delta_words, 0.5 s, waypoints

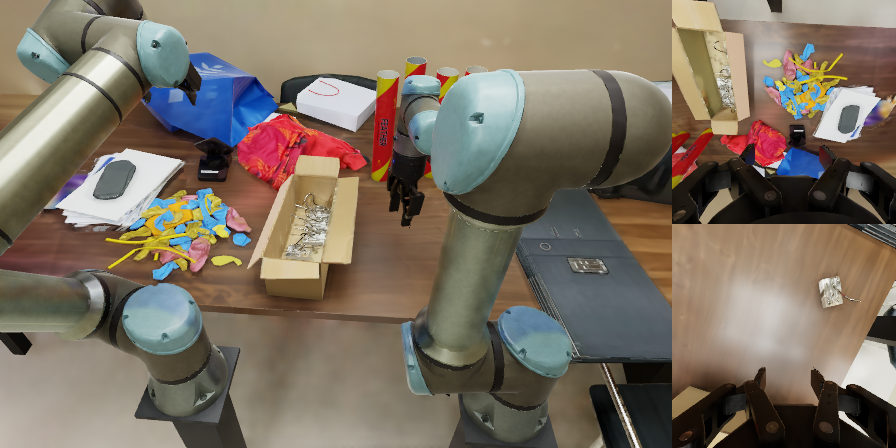R 149 687 805, -6 99 -12, 31 -10 -95, 62. L -330 398 827, 2 88 48, -100 -1 6, 87. Camera 822, 0 66 75, 100 0 0

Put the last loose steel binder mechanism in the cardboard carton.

R right 167 down 72 near 63 tipaway 7 ccw 15 tipright 2 close 1 L open 1
